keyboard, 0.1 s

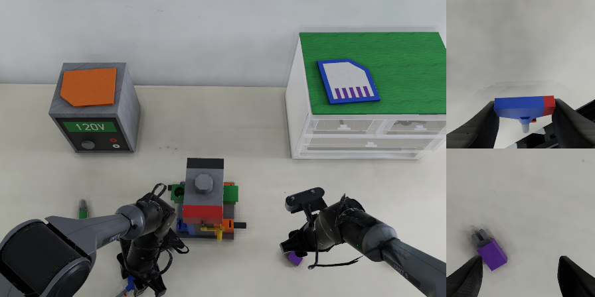R 197 799 227, -3 99 10, 95 -1 30, 60. L -195 831 147, -32 86 -40, 64 -12 -76, 43. Camera 865, 0 86 51, 100 0 0

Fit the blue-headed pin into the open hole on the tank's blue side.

L> w2 q4 x43
